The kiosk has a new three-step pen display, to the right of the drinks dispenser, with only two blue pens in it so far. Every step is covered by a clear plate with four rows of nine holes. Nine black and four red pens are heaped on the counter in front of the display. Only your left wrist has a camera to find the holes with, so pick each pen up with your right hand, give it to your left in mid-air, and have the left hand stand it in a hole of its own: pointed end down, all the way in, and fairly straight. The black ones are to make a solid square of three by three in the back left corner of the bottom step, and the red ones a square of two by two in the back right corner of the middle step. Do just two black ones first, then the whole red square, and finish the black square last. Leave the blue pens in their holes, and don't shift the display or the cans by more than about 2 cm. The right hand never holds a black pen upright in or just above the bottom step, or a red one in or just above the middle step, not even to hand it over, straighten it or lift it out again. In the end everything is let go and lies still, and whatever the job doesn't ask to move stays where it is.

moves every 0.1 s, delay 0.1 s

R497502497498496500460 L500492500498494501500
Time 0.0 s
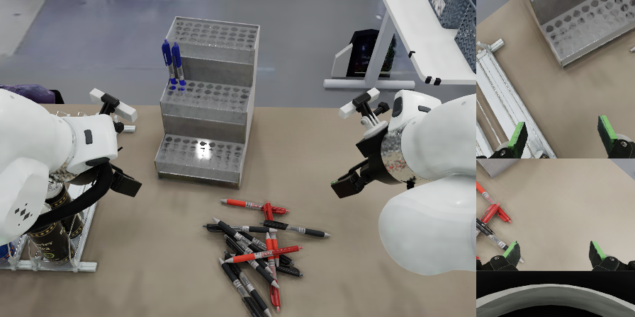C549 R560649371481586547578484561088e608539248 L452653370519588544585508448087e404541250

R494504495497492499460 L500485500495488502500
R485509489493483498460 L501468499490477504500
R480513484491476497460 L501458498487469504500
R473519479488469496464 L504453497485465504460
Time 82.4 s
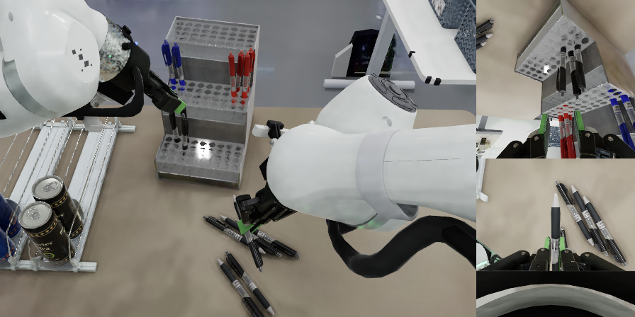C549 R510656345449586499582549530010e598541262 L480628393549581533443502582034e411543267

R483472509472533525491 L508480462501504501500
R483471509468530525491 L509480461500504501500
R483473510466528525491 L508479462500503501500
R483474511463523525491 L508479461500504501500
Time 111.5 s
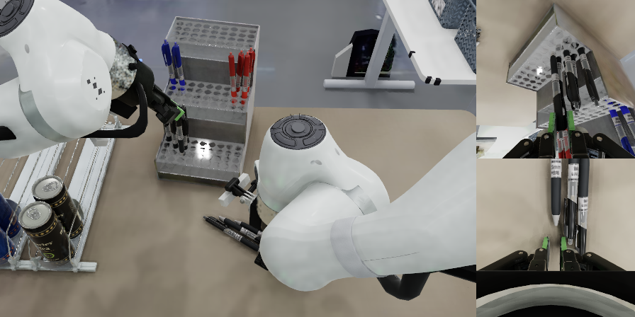C549 R528679341502600499554500584016e592544273 L480637396545581538440495580015e413544270

R496500505 L500504499
R494500505 L500502499
R494500504
R495500503
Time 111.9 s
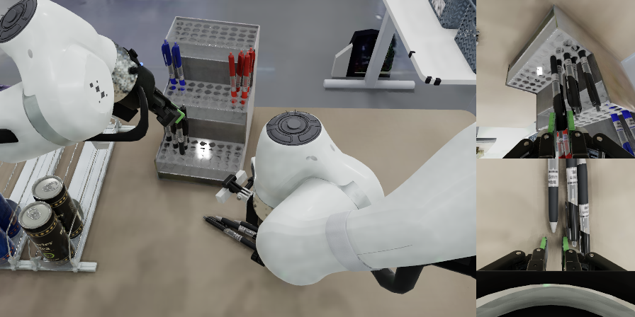C549 R526680342501600499554500584018e591545274 L480638396545581539440495580015e413544271

R495500503
R495499503
R495499503
R495499503
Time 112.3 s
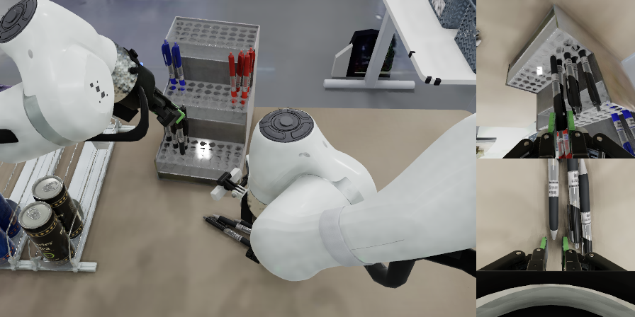C549 R524680344501600499554500584018e590545276 L480638396545580539440495580015e413544271

R494500504
R494500503
R495500503
R495499503
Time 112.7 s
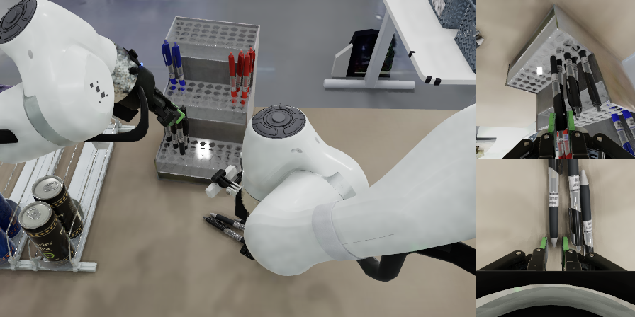C549 R522680345501600499554500584018e589546278 L480638396545580539440495580015e413544271

R495499503
R495500504
R495500504
R495500503
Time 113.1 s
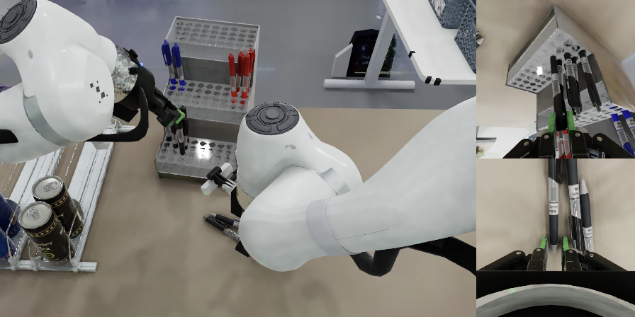C549 R520680347501600499554500584018e588547279 L480638396545580539440495580015e413544271

R495500503
R494500503
R496500503
R498500501
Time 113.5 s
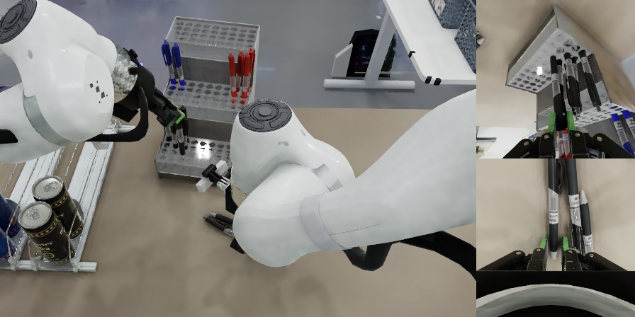C549 R517680348501600499554500584018e588548281 L480638396545580539440495580015e413544271

R499500501
R499500500500500500483
R499500500500500500483
R500500500500500500486
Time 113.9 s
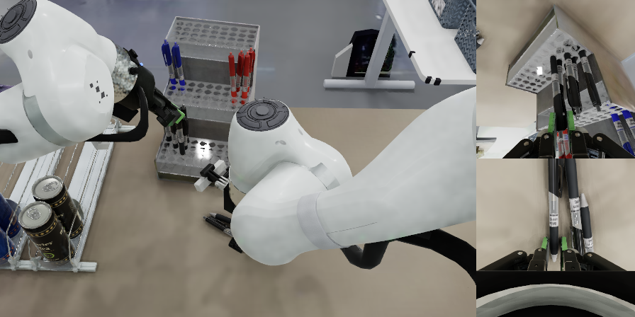C549 R517680348501600499554500584013e587548282 L480638396545580539440495580015e413544271

R500500500500500500491
R500500500500500500491
R500500500500500500491
R500495500 L500501500500500500514
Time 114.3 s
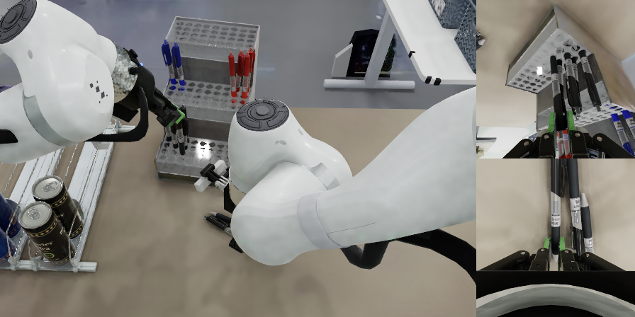C549 R517680348501600499554500584010e587548281 L480638396545580539440495580015e413544271

R500490500 L500501500500500500506
R498479500500499504491 L500500500500500500506
R496471500500497508491
R493468501500494516491 L499497500
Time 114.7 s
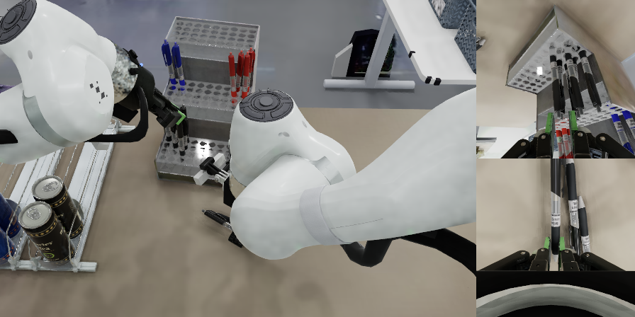C549 R516674349498600499552502585010e589547278 L480638396545580539440495580021e413544271

R490471501500493521491 L498495499
R490475502501493523491 L497485494499501500513
R489476502502492522491 L495477489499501501513
R488476501503492522491 L498469479499502501510
